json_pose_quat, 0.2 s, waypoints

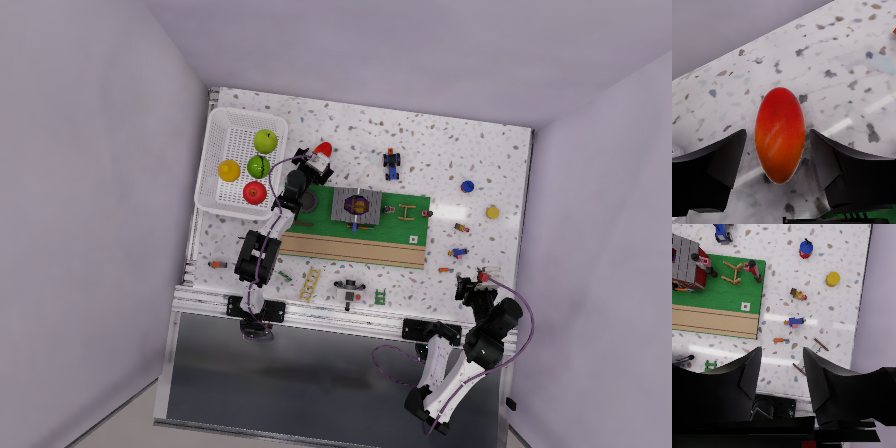R 211 -336 237, 75 11 -65, 15 -99 0, 52. L 543 160 27, 86 -35 -37, -43 -89 -15, 84. Camera 274 52 1429, 4 1 -100, 13 -99 -1
{"right": {"position": [0.211, -0.336, 0.237], "rotation": [0.032, -0.906, -0.067, -0.417], "gripper": 0.052}, "left": {"position": [0.543, 0.160, 0.027], "rotation": [0.062, 0.796, -0.227, 0.557], "gripper": 0.084}}

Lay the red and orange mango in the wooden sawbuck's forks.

{"right": {"position": [0.210, -0.335, 0.237], "rotation": [0.032, -0.906, -0.068, -0.417]}, "left": {"position": [0.548, 0.155, 0.033], "rotation": [0.059, 0.792, -0.229, 0.563]}}
